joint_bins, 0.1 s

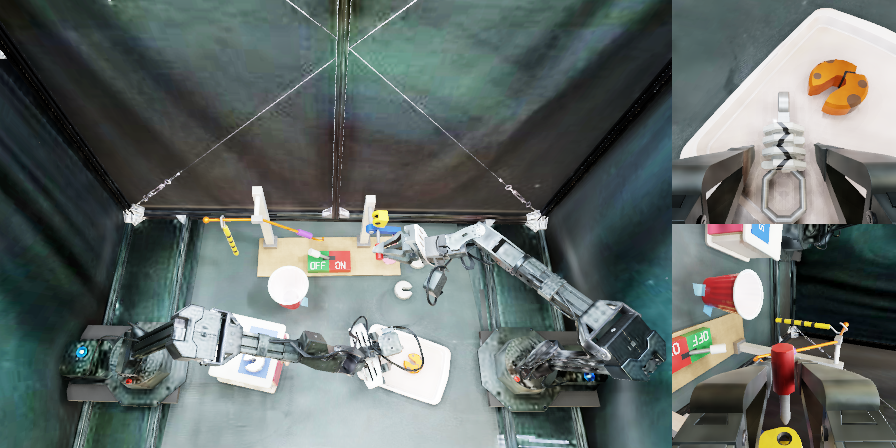R joints -51 -15 29 -110 -49 3, 201 -94 289, -2 90 -43, -1 43 90, 15. L joints -1 37 -1 44 20 -57, 35 -131 15, 22 -62 -75, -95 -32 -2, 45. Camera -210 14 1242, 45 -1 -89, 1 -100 2

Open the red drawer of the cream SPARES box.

128 128 128 128 128 128 0 127 121 131 119 133 137 182
